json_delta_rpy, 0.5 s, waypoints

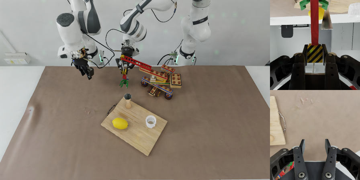R 445 -316 219, -1 0 -100, -60 -80 0, 50. L 372 -105 171, 96 -12 -24, 13 99 2, 29. Camera 1043 -50 897, -59 1 -81, 1 100 1

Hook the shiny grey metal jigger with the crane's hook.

{"right": {"position": {"x": -0.2, "y": -0.1, "z": 0.1}}, "left": {"position": {"x": 0.4, "y": -4.1, "z": -2.2}, "rotation": {"roll": -0.1, "pitch": -0.1, "yaw": 0.7}, "grip": 0.00}}
